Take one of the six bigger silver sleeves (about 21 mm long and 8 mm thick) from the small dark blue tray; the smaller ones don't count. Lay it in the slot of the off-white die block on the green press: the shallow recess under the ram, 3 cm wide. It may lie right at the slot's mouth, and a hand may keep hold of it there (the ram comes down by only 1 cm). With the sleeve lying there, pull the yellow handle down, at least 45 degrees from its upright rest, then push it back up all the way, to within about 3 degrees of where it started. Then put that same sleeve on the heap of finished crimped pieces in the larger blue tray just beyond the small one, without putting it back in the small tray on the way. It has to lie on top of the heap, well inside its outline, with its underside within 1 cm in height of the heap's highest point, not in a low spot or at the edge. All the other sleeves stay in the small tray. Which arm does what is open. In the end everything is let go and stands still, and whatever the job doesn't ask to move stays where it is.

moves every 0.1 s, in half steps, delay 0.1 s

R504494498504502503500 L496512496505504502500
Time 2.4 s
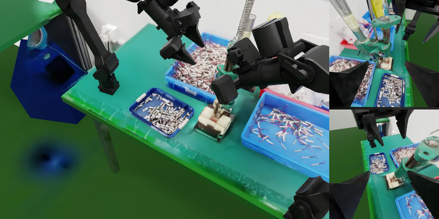C550 R538617377453567558577498564087 L525617402569566471462499407086

R510488497505504506500 L492522493513508503500
R522476496512508512500 L480552483526522507488
R530466494518512518500 L471570477538532510488
R545452496525516523493 L454592476551544513485
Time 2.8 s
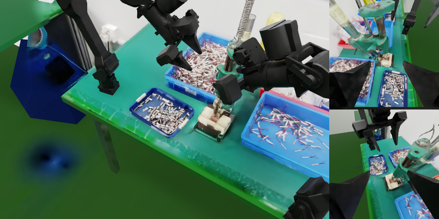C550 R541614376452561564579498561087 L522624400564572472453508412074

R557444498529520528493 L446600476558550514490
R570438506533522531494 L440600483561556515482
R578438513532522533500 L438596488558558514493
R579442519530520530494 L437588498555558513482
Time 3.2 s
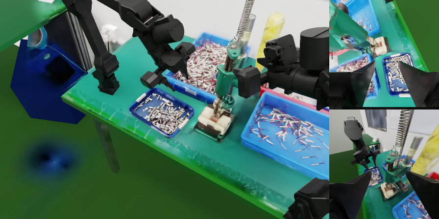C550 R553604377453537581587503549076 L511644395548586483424531443048

R573446522529518526500 L435582503555560513495
R562456521524514522500 L435574512556562515482
R552464519519510520500 L436568516554562514494
R538472514513508513500 L439560521552564515489
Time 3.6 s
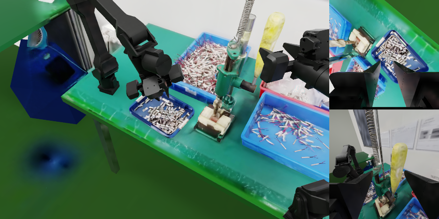C550 R567594382459513590591511540073 L497659397535594500407535494024

R529480510509506509500 L442556527552564515500
R519486506507504505500 L449546532551562513500
R512488505505502506500 L452542533549562514500
R508492503 L463530529541550511500
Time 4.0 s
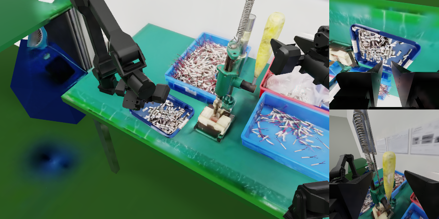C550 R572591384462505592592515537073 L486670402530593519413519546019

R506496504 L470522526534540510500
R503496501 L482514518521526507500
L490508512513518505500
R502494499 L495504507508510503500
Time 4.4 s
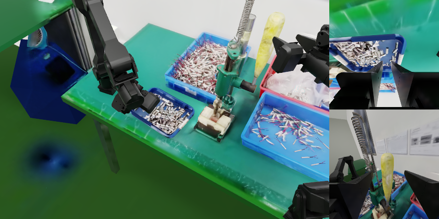C550 R573590385463504593592516536073 L481674407530590530427502568019

L496504504505508502500
hold
hold
hold
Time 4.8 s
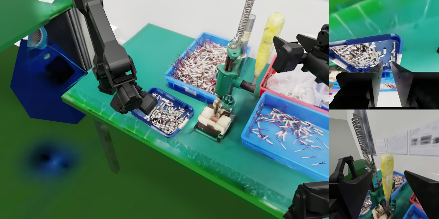C550 R573590385462504593592516536073 L480675408531590532430499572019

hold
L500508496
L500516491
L501534493
L500548496500498500500
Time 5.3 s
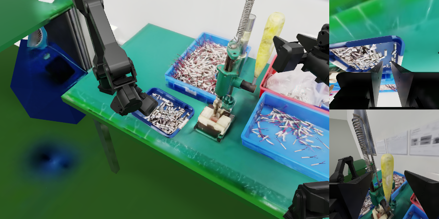C550 R573590385462504593592516536073 L480677407531590532431499572019

L500544500
L500530500
L500518500
L500512500
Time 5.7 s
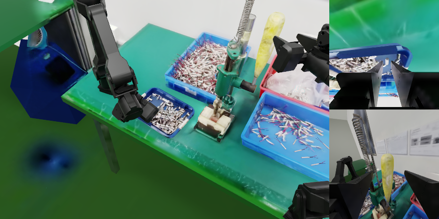C550 R573590385462504593592516537073 L480684407531590532430499571019

L500506500
hold
hold
hold
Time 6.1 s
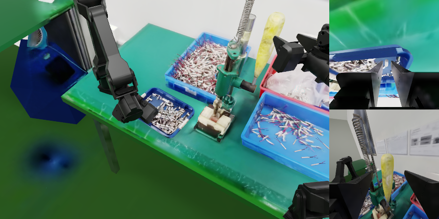C550 R573590385462504593592516537073 L480685407531590532430499571019

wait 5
L500500500500500500482
L500500500500500500482
L500502500502500499495
L500500500
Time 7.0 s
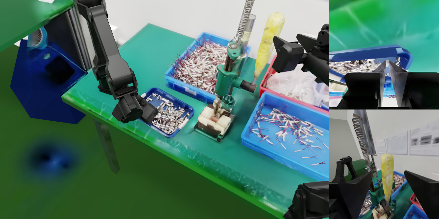C550 R573590385462504593592516537073 L480685407531590532430499571005

hold
L500488500
L502478499
L514454493
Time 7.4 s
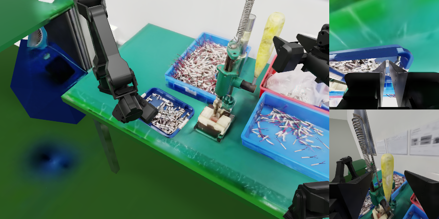C550 R573590385462504593592516537073 L480684406531590532430499571005

L526438489
L554436478497494499496
L575444472500492500496
L597456461500488500496
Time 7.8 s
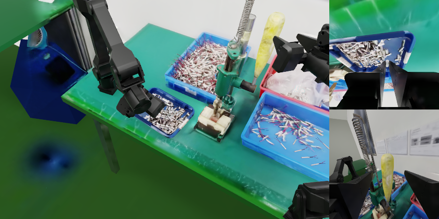C550 R573590385462504593592516537073 L487673404530590532428499569005

L605466459500486500496
L618478455498484501496
L622488453498486501496
L622498453500488500496
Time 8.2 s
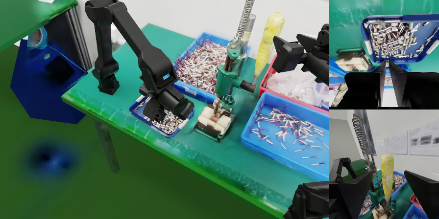C550 R573590385462504593592516537073 L509668395526590534422499562005

L619502452500490500496
L602506458500492500496
L585508469
L558508478
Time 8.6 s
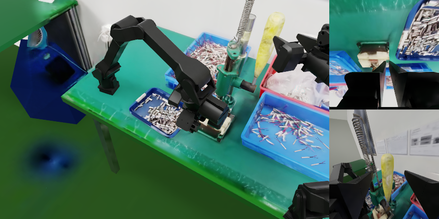C550 R573590385462504593592516537073 L530669387523590536418499557005

L539508483
L522506489
L514502493500498500496
L505500497
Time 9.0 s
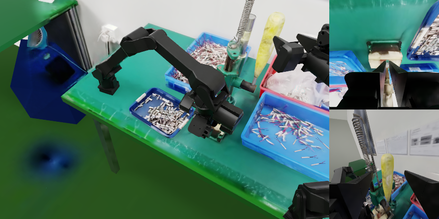C550 R573590385462504593592516537073 L538671383523590536417498556005

hold
hold
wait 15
R495502512502502499500 L505508506
R490502521 L512516514
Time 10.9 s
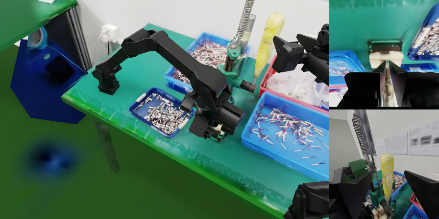C550 R573590385462504592592516537073 L539671383522590536417498556005

R486502540502502499493 L514516520
R483500551502500499493 L513512518
R482500549502500499489 L512508514
R484498544502500499492 L509506509
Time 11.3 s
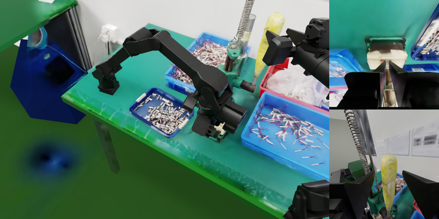C550 R570590393462503593592515537062 L542674387522591536417498556005

R490498529502500499486 L506506508
R494498519502500499493 L503508505
R497498508502500499489 L501508502
R497500504 L500508500
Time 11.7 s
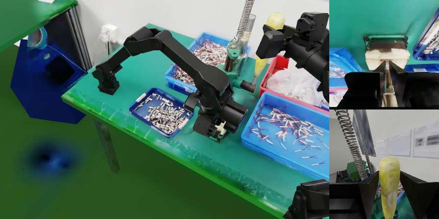C550 R568590398462502593592514537043 L542675388522591536417498556005

R500500500500500500491 L500508500
R501500502500502500494 L500508500
R500500500500500500494 L501504502
R503500501500500500495 L498504501
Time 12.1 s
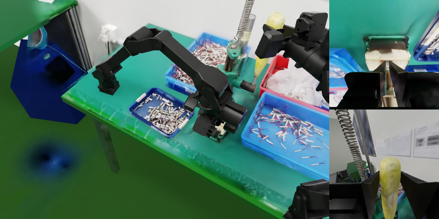C550 R567590398463502593592514537039 L543676388523590536417498556005

R500500500500500500495 L498504501
R501500502500502500495 L501504502
R500500500500500500506
hold
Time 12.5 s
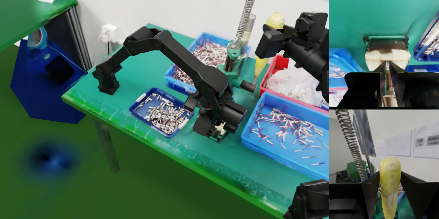C550 R567590398463502593592514537039 L543676388523590536417499556005

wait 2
R493496490507500496500
R487494478513500491500
R470494452530500480500
R456492430544500472500
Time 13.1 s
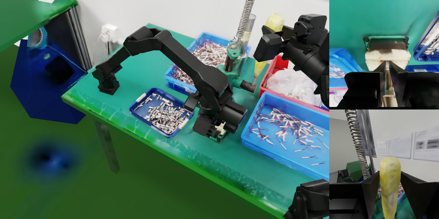C550 R566590397463499593592510537039 L543676388523590536417498556005

R448502417553500467500
R444510414554500464500
R445522416554500464500
R447532419552500465500
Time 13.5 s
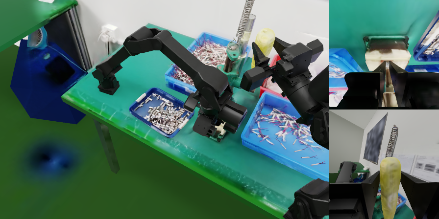C550 R555590379459474587590473534039 L543676388523590536417498556005

R457532436542498472500
R470526452532500480500
R477518467522498487500
R481516476517498489500
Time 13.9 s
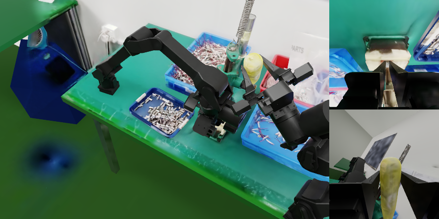C550 R548595368453459578583449523039 L543676388523590536417498556005

R488508486510498493500
R490504489506498495500
R493502495
R494500496
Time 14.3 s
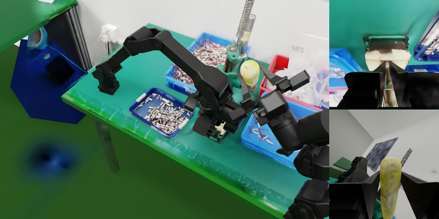C550 R547597365451456576581445520039 L543676388523590536417498556005

R496498497
R496498497
R496498497
R496496497
R496498497
R496496496
R496498496
R495500498
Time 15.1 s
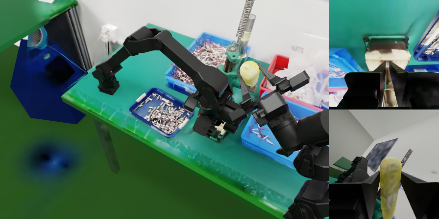C550 R547597365451456575581444520039 L543676388523590536417498556005

R496498497
R496500497
R496496497
R495498498
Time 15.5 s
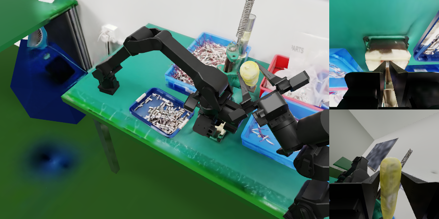C550 R547597365451456575580444520039 L543676388523590536417498556005

R495500498
R496498497
R503488505496496504500
R508482516487496509500
R523470542470498520500
R536460560456498528500
R546460575448498535500
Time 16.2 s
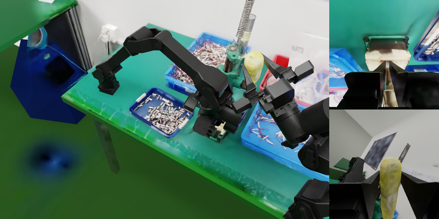C550 R550593371455463581585455527039 L543676388523590536417498556005

R550472583444498535500
R552484586446498536500
R553492585446498536500
R544502567456500528500 L499504503
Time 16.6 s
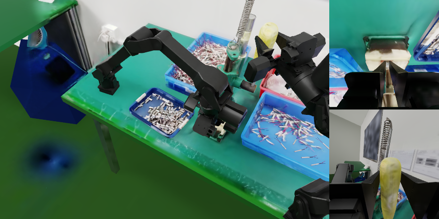C550 R559588386461483590592485537039 L543676388523590536417498556005

R532506551466500521500
R522510536478500515500
R518508527484500512500
R508506516490500507500
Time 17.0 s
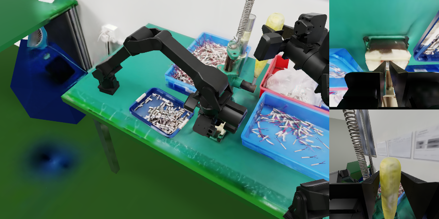C550 R567590398462500593592512537039 L543676388523590536417499556005

R507504510493500504500
R504500504
R502502504
R504502503
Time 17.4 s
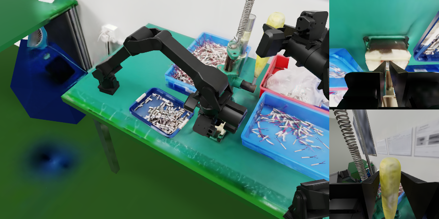C550 R567590399461503592591516538039 L543676388523590536417499556005

R504502503
R502502504
hold
hold
R504502503
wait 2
R504502503
R502504504
R504500503
R499500498502502499517 L500492500
R497500495505502497517 L497482499
R501500493504502498525 L496482493
R500500491502500499512 L494484487
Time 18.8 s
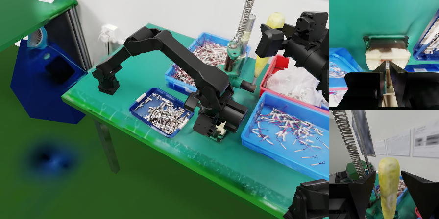C550 R568590399463502593592515536060 L542675388522590537417498556005

R509502478500500500507 L485484487
R514502464 L478482486
R519500453 L451470500
R518504446 L428462518
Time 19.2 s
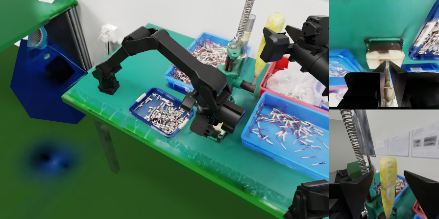C550 R570590393463501593592514536070 L538672386522590537417497556005

R517504454 L411462551
R513502462 L407466577
R508502480 L419472607
R501502493 L436478623
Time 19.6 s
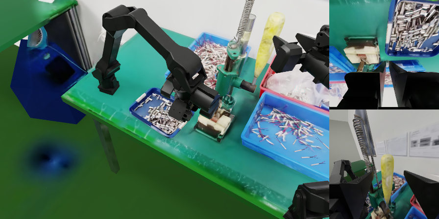C550 R573590385463501593592514536070 L521665397522590536417498556005

L469484636
L496488640
L539492633502502499496
L571498621
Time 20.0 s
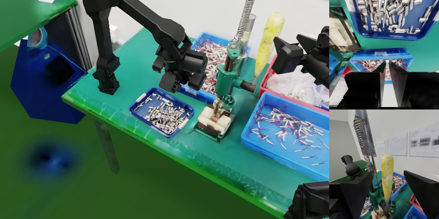C550 R573590384463501593592514536070 L517662424522591536417498556005

L592502613501500497496
L597506610
L590516605501500497496
L582524602
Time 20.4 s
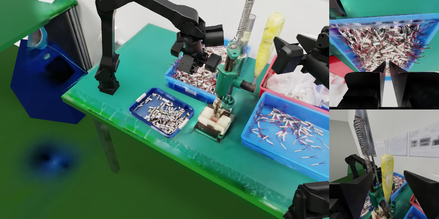C550 R573590384463501593592514536070 L534664447522591536417498555005

L561532583504502498496
L547536564
L528532538
L518524522
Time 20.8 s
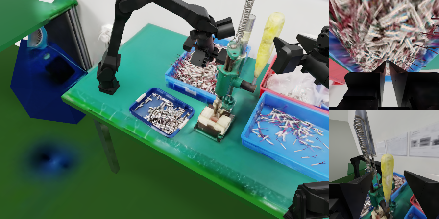C550 R573590384463501593592514536070 L545670462523590537417498556005

L509516509
L504510503
hold
hold
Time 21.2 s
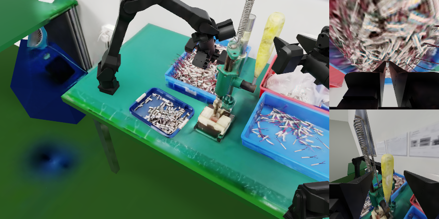C550 R573590384463501593592514536070 L547674465523590537417498556005

hold
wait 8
L500500500499500498518
L500498500499500498518
L499500498500500500516
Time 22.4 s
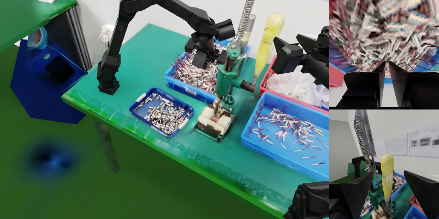C550 R573590384463501593592514537070 L547674465524590537417499556016

L500498500
hold
hold
hold
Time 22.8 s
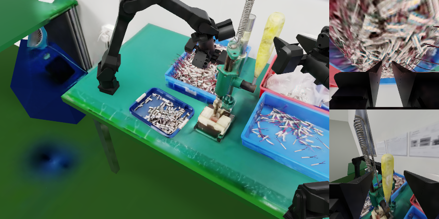C550 R573590384463501593592514537070 L547674465524590537417499556022

hold
L500490500
L500478500
L497454495
L495436494
L496444491
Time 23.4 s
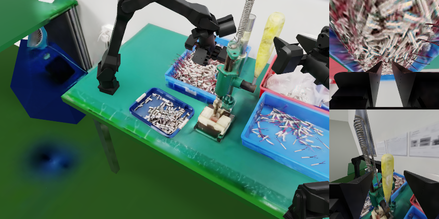C550 R573590384463501593592514537070 L547668464524590537417499556022

L494460492
L495476494
L497482495
L500490496
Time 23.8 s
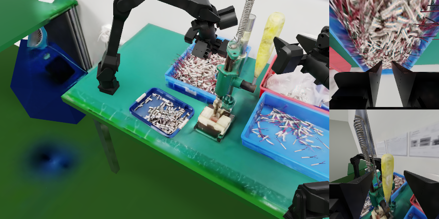C550 R573590384463501593592514537070 L546661463524590537418499557022

hold
hold
hold
hold
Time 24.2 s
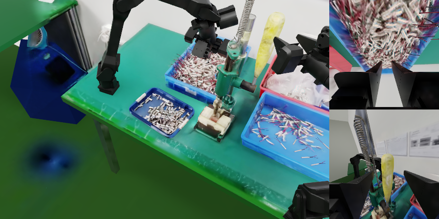C550 R573590384463501593592514537070 L546660462524590537418499557022

hold
hold
hold
hold
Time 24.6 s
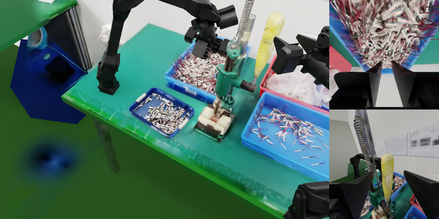C550 R573590384463501593592514537070 L546660462524590537418499557022

hold
hold
hold
hold
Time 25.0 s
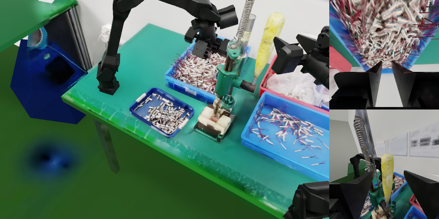C550 R573590384463501593592514537070 L546660462524590537418499557022

hold
hold
hold
hold
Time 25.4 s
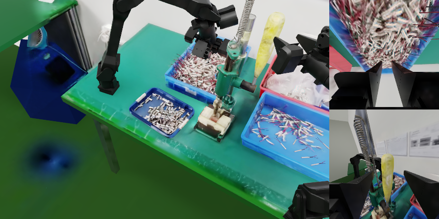C550 R573590384463501593592514537070 L546660462524590537418499557022

done
